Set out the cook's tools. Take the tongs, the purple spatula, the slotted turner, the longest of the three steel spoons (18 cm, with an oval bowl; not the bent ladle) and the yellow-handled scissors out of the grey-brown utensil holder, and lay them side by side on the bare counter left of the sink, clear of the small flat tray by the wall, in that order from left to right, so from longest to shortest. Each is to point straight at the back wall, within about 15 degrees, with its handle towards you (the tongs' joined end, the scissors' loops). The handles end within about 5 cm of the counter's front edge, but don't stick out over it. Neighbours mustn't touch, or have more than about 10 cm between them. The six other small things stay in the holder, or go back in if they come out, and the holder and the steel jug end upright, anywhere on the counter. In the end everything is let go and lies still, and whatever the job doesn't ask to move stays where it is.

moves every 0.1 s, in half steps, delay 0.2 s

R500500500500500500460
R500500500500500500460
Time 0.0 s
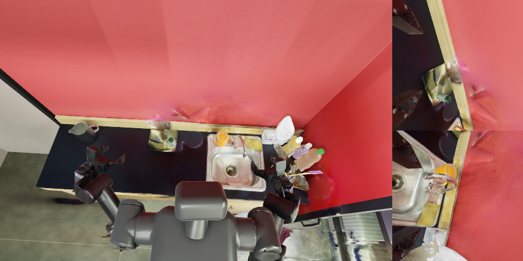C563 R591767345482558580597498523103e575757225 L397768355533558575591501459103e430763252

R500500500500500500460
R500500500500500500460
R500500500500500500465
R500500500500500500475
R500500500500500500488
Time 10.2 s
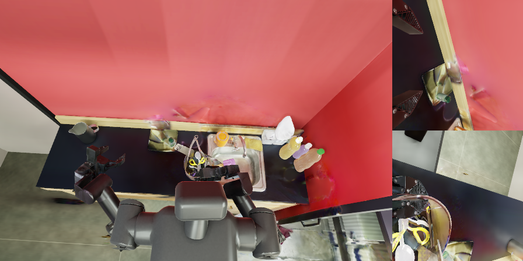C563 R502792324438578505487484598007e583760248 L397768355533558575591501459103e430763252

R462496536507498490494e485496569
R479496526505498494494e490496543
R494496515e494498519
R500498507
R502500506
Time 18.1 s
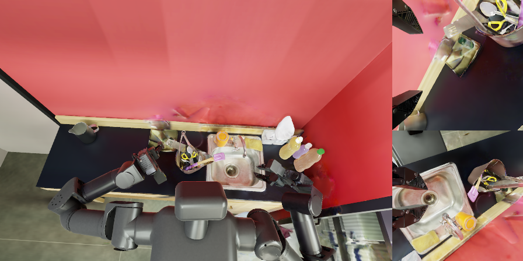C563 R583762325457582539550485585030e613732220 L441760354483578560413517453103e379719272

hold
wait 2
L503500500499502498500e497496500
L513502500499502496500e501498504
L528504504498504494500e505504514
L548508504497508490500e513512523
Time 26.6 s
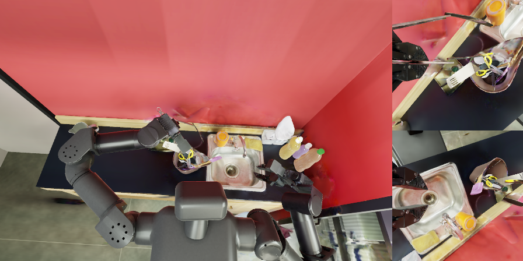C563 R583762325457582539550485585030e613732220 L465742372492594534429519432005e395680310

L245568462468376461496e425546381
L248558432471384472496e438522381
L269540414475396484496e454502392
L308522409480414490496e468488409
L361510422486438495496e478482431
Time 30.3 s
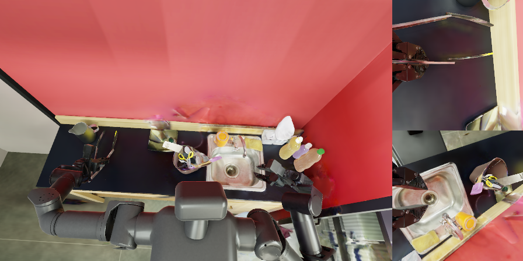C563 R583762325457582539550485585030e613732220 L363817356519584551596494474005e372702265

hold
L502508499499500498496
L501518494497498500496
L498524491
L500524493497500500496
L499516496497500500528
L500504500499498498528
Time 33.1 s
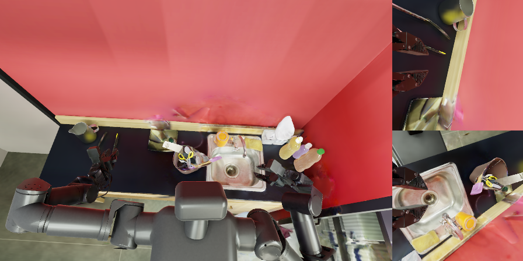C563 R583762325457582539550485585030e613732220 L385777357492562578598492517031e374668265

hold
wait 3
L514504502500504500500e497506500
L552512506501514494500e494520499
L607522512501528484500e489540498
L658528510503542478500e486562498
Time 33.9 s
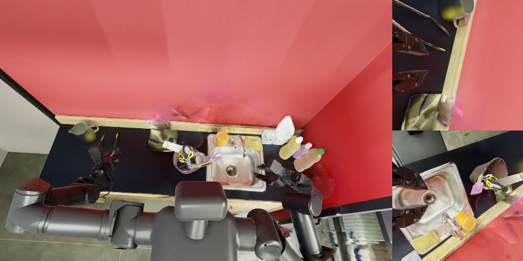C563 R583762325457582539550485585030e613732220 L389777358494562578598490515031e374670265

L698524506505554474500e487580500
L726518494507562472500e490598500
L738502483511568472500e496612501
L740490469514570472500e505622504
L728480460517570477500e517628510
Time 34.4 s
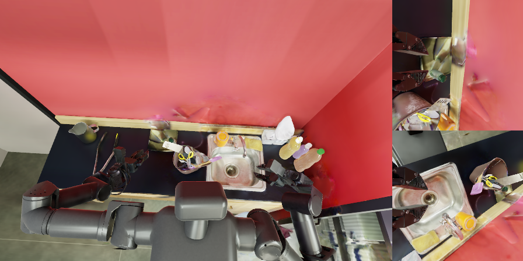C563 R583762325457582539550485585030e613732220 L436784357543556571590472468031e372687265

L715474455521568482500e530632513
L684482451519562488500e543632510
L659492455517556492500e554628515
L634484479519546496500e564620519
L614488491517538500500e574608522
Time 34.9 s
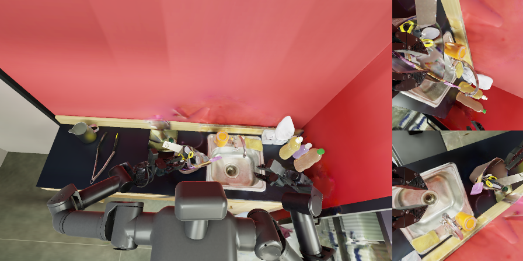C563 R583762325457582539550485585030e613732220 L489782343585540535548470418031e378718267

L595486506514530502500e578596521
L576488518510522503500e581584521
L564484525507514502500e577568519
L549486525504508502500e570554517
L540486523501506502500e559542515
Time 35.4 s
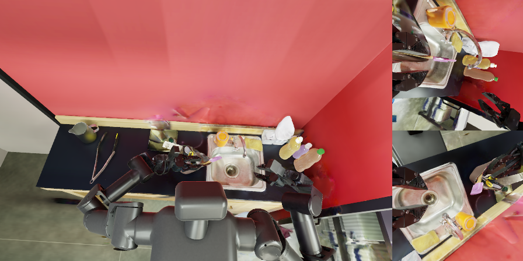C563 R583762325457582539550485585030e613732220 L513782342590541512521482404031e396743272

L527488519e547528512
L517488512e528516507
L506496505e512506503
hold
hold
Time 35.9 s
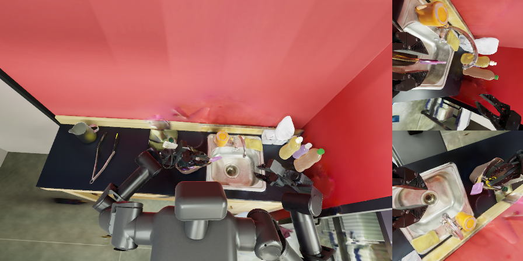C563 R583762325457582539550485585030e613732220 L520779346590542510518483403031e407751275

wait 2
L508506501
L515512504
L521514504
L522512506502498499500
L524512505
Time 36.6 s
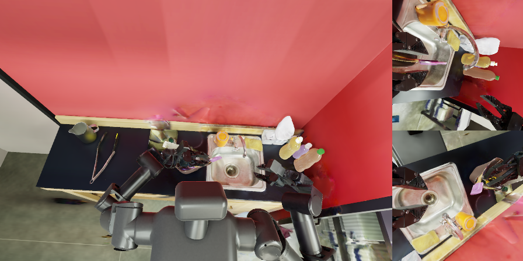C563 R583762325457582539550485585030e613732220 L522781346590542510518483403031e409752275

L524512502
L524510502
L524508505
L525508503
L524508502
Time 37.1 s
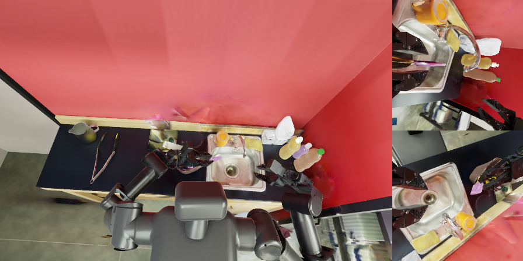C563 R583762325457582539550485585030e613732220 L527785347590542511519483403031e413754276

L516504501502500499468
L506500501502500499468
L501500502501500502479
L502502499498500501489
L502502499500500500489
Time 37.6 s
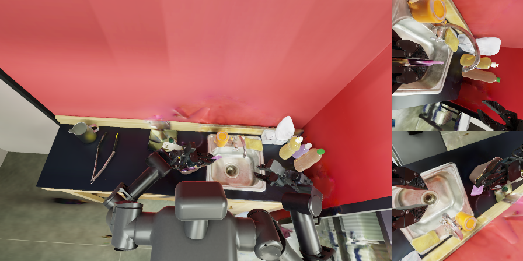C563 R583762325457582539550485585030e613732220 L531786348590542511519484403012e416755277

L500500497500500500489
L508472507
L514442519
L522408529
L523392533505502496490
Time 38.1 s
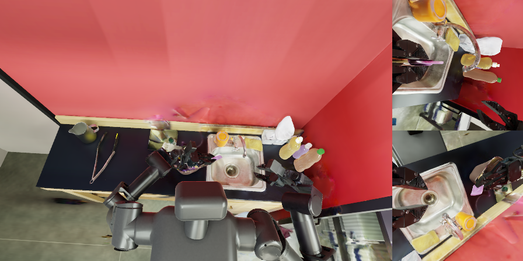C563 R583762325457582539550485585030e613732220 L532784348590543510519482403012e417755279

L522384529506502495490
L521382527505500496490
L516380518
L510378513
L504420509
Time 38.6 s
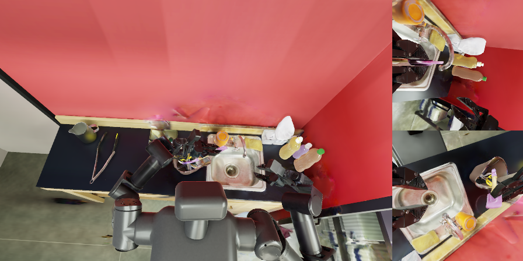C563 R583762325457582539550485585030e613732220 L536760353590542510519482403012e422752290

L503464508
L500496503
L501496502
L501496502
hold
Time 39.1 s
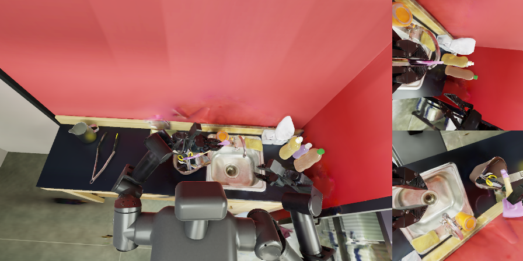C563 R583762325457582539550485585030e613732220 L537748354591541510518484403012e426750295

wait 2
L486492518504490499490e502508489
L446480561516466498490e507526460
L376470609524434499490e509546423
L297470623524410502490e513554395
L234480603521398504490e513550382
L231494556513408508490e511536389
L307508513505438506490e506520422
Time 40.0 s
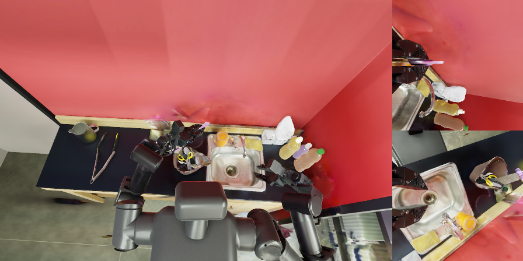C563 R583762325457582539550485585030e613732220 L505740379570535562566502425012e428757282

L421508495500476503490e505508464
L485508494
hold
hold
hold
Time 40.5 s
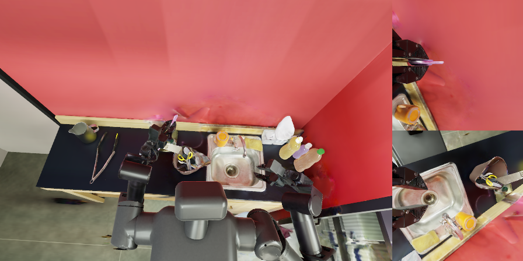C563 R583762325457582539550485585030e613732220 L473740383541535584588507454012e429762268

L491508504498496501490e500500497
L465534524495488504490e500500497
L429572546490476510490e500500497
L394608555484466515490e500500497
L370636553478462521490e500500497
L345658544475458527490e499500498
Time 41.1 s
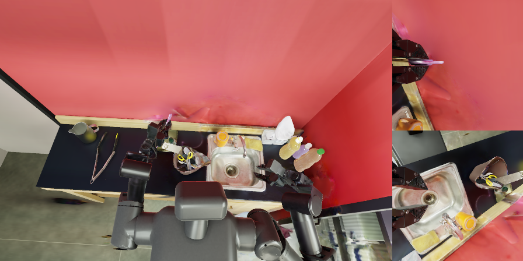C563 R583762325457582539550485585030e613732220 L462749390528540587593510465012e429762268

L331668525474456532490e499500498
L323670501473456538490e500500497
L323666476471460542490e500500497
L336652456471466542490e499500498
L352630444473470541490e499500498
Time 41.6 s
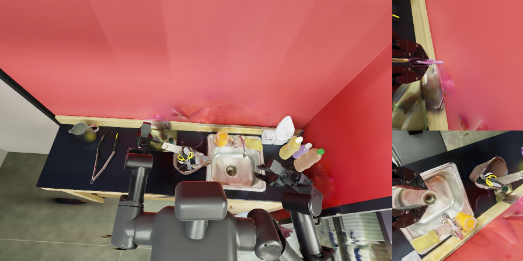C563 R583762325457582539550485585030e613732220 L419788397480558579594535498012e429762268

L371608439475476537490e499500498
L398582442479484531490e499500498
L425556454484490525490e499500498
L455534471491494514490e499500498
L483514488496498505490e499500498
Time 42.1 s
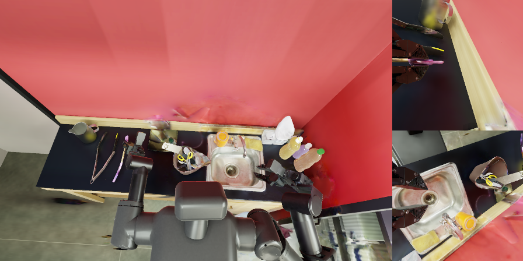C563 R583762325457582539550485585030e613732220 L386815384444560558576564507012e429762268

L495502496
hold
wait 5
L500510500
L502520499
L502528496
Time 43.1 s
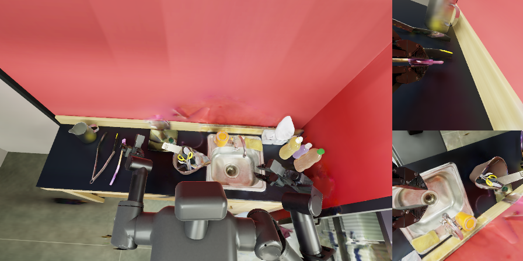C563 R583762325457582539550485585030e613732220 L382818382441559555573568506012e429762268

L504528495
L496512495499500498515e480496500
L490498497499500498515e470492500
L505462484498500501518
L532442466498500501511
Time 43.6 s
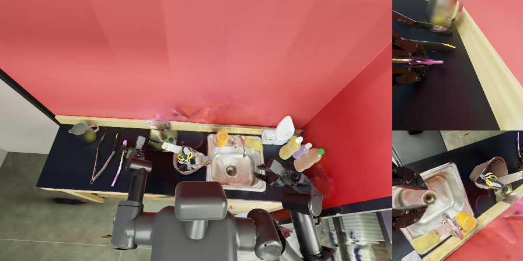C563 R583762325457582539550485585030e613732220 L382823381442559555574567506017e428761267

L531444481490512500515
L513458498480520500511
L491462512479522506508
L492470516478524507500
L492480513476526505500
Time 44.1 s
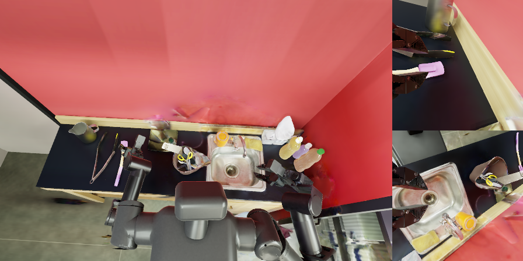C563 R583762325457582539550485585030e613732220 L386812377446565554574567493039e419758266

L489478516476526505500
L487478512475524507500
L487478512476524505500
L487478512476524505500
L485480514476524508500
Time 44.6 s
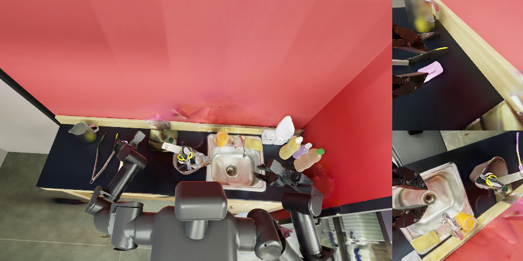C563 R583762325457582539550485585030e613732220 L386808379457576549567563462041e401746274

L486478515478524507500
L488478514476524505500
L487482512488512504500
L487486510e499494506
hold
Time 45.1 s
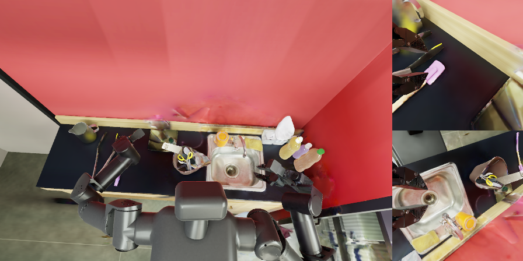C563 R583762325457582539550485585030e613732220 L384805381464584540554554436041e390732283

L502506496
L502504499
hold
hold
hold
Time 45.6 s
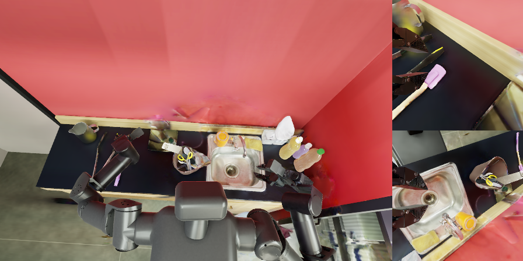C563 R583762325457582539550485585030e613732220 L383804382463584540554555436041e389730283

hold
L522498506496506495500e496492505
L576486515492524483500e487474512
L639464518485546471500e476450518
L681440494477562463500e468428521
L691424448467570460500e464414515
L673410397462572463500e462410503
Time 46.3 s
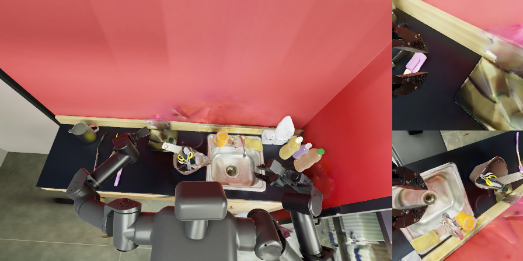C563 R583762325457582539550485585030e613732220 L406802382488592536544538419041e387724285

L638404361461568469500e464414489
L599410350464560472500e468424481
L561424371472546479500e476442478
L525450421483528490500e485466484
L505478471496510498500e495486494
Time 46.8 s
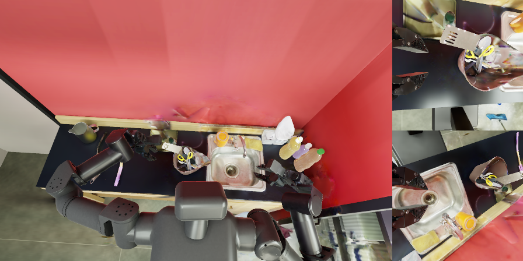C563 R583762325457582539550485585030e613732220 L446783349530595493493495400041e379706285

L499494496
hold
hold
hold
L508500504500504500500e502504506
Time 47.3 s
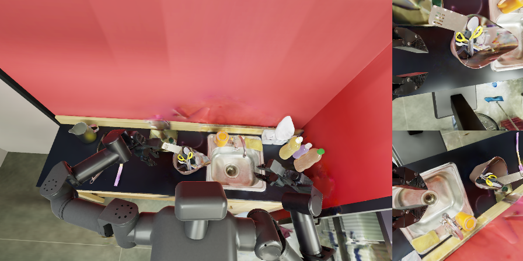C563 R583762325457582539550485585030e613732220 L447778342532594487484491402041e378702284

L528506514503512498500e511512522
L558514527509526496500e524520542
L583522533514540495500e537526562
L605526533516552495500e553528580
L619528531517562500500e569526591
L625532523521570504500e586518600
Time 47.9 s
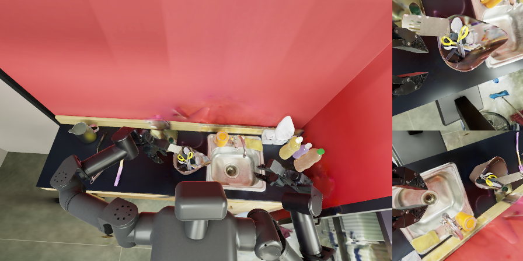C563 R583762325457582539550485585030e613732220 L460782347532594487463499407041e384706293

L623534517522578509500e598508599
L608536511524582515500e610496595
L591536511527582522500e615484586
L570532512526580528500e616476573
L549526518524576532500e613470560
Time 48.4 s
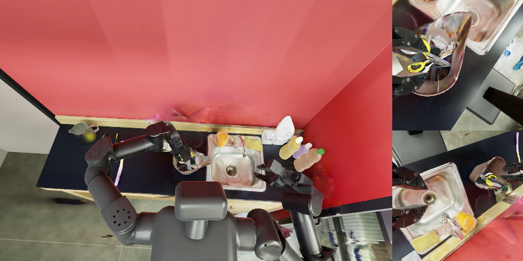C563 R583762325457582539550485585030e613732220 L488791351515598489413508452041e405709316

L529520525524566532500e602466546
L516512528522554529500e584468532
L508504527515540524500e566474520
L503500520509524516500e541484511
L500498513505510506500e515492504
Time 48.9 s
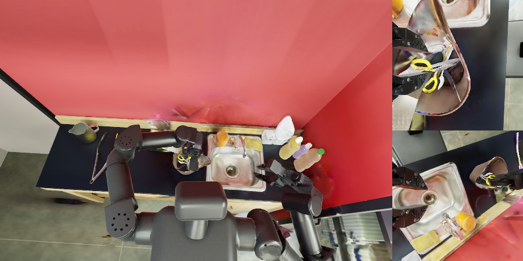C563 R583762325457582539550485585030e613732220 L497797356488599508401487509041e429703328

L498498504
hold
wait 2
L495510504502500499500
L492520506501502494500
L490526503
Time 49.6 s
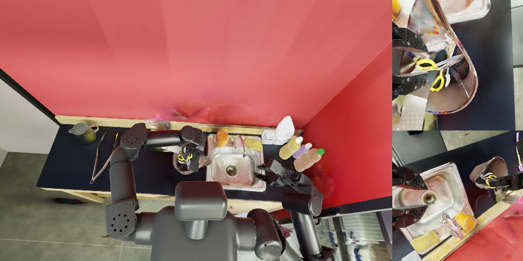C563 R583762325457582539550485585030e613732220 L497797358484598512403482516041e434701329

L488526504498500497500
L492528503
L492528503
L494528499
L497528500
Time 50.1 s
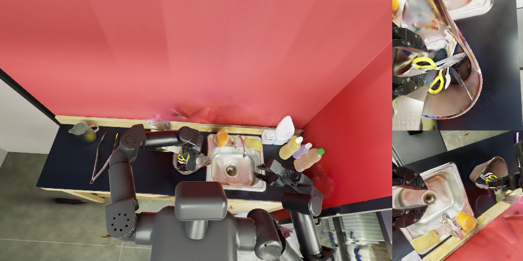C563 R583762325457582539550485585030e613732220 L495803359488599512402486517041e432703329

L499518498500500500460
L500508497500500500460
L502502499500500500470
L501502502500500500474
L501502502500500500474
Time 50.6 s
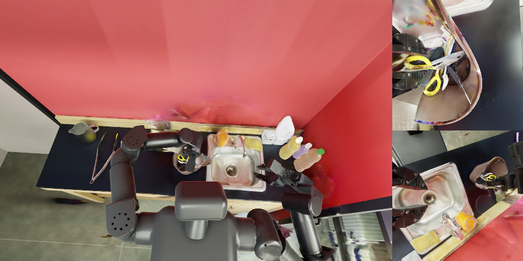C563 R583762325457582539550485585030e613732220 L494807359488599512402486517027e433705328

L500502500500500500474
L497472477502496499490
L495444454503494500490
L497410460502496499490
L499392478502496499490
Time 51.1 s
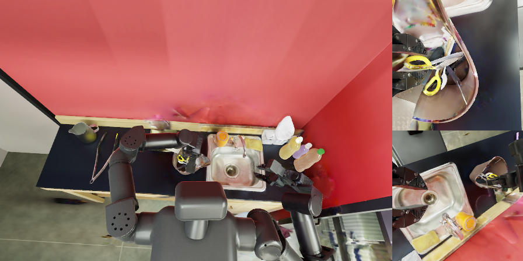C563 R583762325457582539550485585030e613732220 L494804356487598512402485515027e430703328

L500382497
L502380503
L502378509
L503378508
L503426508
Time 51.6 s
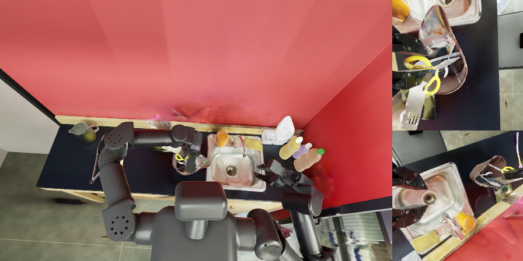C563 R583762325457582539550485585030e613732220 L493778351486598511402485512028e423693327

L503474508
hold
hold
L500506490498498497490e493504498
L503524465485490486490e478520491
L508546431466480475490e460544483
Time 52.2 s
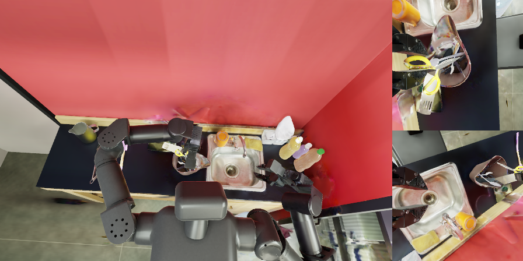C563 R583762325457582539550485585030e613732220 L494766352487598513402486512028e420688326

L513558405451468465490e441564472
L520560384439456456490e425578454
L521552379432444454490e413584435
L517540387429430453490e405582414
L507530407427418457490e402570394
